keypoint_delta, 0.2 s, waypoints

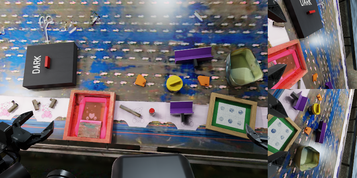R 423 815 104, -29 62 73, 92 -2 39, 89. L -454 811 133, 31 59 74, 92 3 -40, 103. Camera 1015, -8 95 29, 100 8 0

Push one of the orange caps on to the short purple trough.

R454506533497508482480506497
